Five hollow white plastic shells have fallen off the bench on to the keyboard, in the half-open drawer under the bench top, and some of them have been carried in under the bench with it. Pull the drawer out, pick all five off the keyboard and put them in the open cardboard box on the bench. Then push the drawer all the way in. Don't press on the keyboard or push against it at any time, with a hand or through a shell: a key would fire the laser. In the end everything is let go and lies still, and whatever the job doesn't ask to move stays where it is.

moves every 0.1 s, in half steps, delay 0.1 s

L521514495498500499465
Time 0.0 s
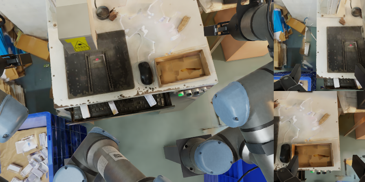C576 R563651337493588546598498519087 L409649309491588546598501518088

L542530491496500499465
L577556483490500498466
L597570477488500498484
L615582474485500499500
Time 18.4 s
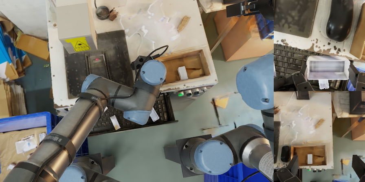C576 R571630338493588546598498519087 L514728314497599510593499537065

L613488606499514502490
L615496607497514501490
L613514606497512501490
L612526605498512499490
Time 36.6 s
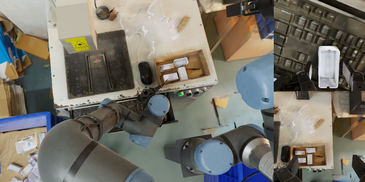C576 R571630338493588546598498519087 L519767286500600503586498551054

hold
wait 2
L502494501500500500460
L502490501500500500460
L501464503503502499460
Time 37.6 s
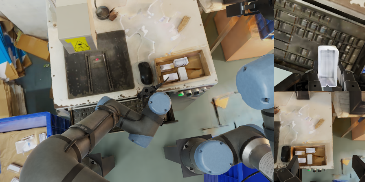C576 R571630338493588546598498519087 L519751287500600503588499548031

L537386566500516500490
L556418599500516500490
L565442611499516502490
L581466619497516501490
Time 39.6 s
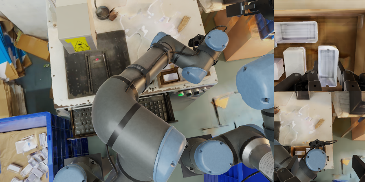C576 R571630338493588546598498519087 L567749336500600500598500520031

hold
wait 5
L500498500500500500514
L500496500500500500510
L500470500500500500510
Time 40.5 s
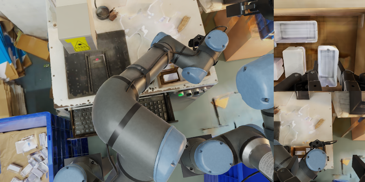C576 R571630338493588546598498519087 L567750336500600500598500520035

L499444497
L490422481504500500500
L480420462508502501500
L459448422510502502500
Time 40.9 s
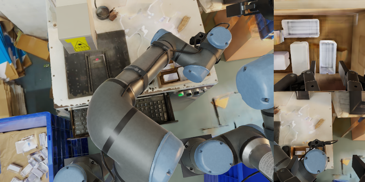C576 R571630338493588546598498519087 L565739332500600501598500520041

L449476399510502502500
L438516377510502502500
L437532379513502501500
L435548379513502501500
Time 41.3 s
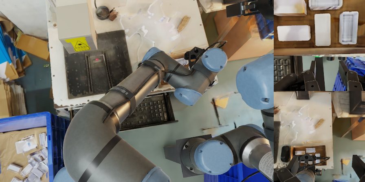C576 R571630338493588546598498519087 L557738315499600507598500519041

L437552379512502502500
L439556380510502502500
L439558380512502502500
L438558382513502501500
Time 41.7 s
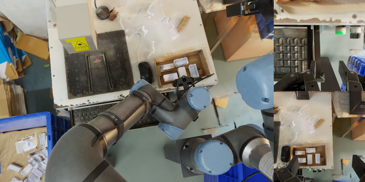C576 R571630338493588546598498519087 L545749293498599514598500518041

L438558382512502502500
L445564397510502502500
L455568412510500502500
L473570453
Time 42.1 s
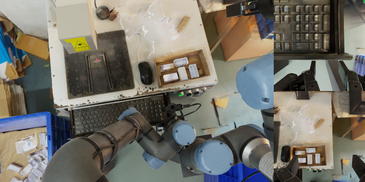C576 R571630338493588546598498519087 L534762271497598521599500516041

L488566482
L495544518
L495524530
L492504548
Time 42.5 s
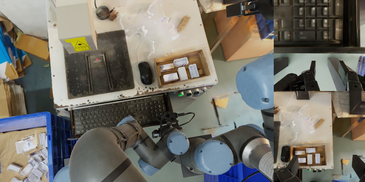C576 R571630338493588546598498519087 L532770269496597522599500517041

L493500557
L488498575
L488498586
L487498596
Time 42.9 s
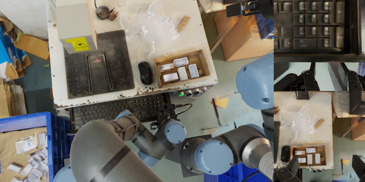C576 R571630338493588546598498519087 L530771282496597522599500517041

L487498594
L487498589
L487498585
L489498567
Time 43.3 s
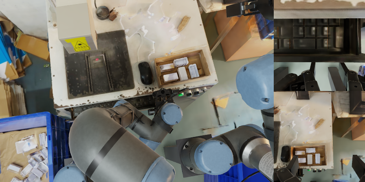C576 R571630338493588546598498519087 L528771295496597522599500517041

L492498555
L495498535
L497498531
L498498516
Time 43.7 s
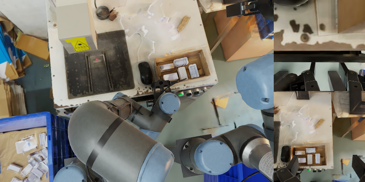C576 R571630338493588546598498519087 L526771304496597522599500517041

L500498511
L500496504
L500496504
L500496504
L500498506
L500498504
L500498504
L503482482500500500540
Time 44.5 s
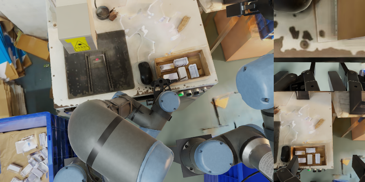C576 R571630338493588546598498519087 L526771305496597522599500517041

L508468458500500500540
L509426448500500500540
L506396455500500500532
L504394474500500500519
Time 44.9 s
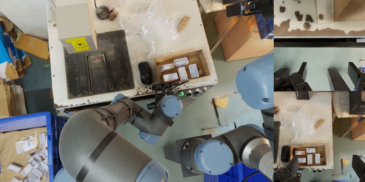C576 R571630338493588546598498519087 L527760298496597522599500517083

L501416481500500500505
L502458494
L501480498
hold
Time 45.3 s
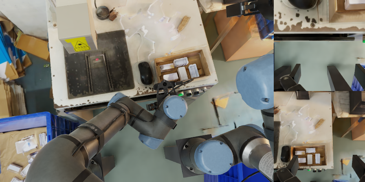C576 R571630338493588546598498519087 L528749296496597522599500517088

hold
hold
hold
hold
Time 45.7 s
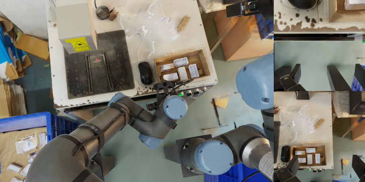C576 R571630338493588546598498519087 L528749296496597522599500517088

hold
hold
hold
hold
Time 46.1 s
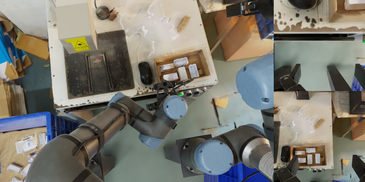C576 R571630338493588546598498519087 L528749296496597522599500517088

hold
hold
hold
hold
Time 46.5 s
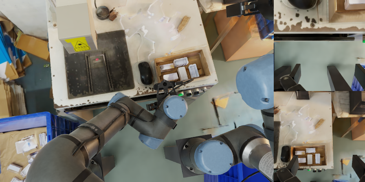C576 R571630338493588546598498519087 L528749296496597522599500517088

done
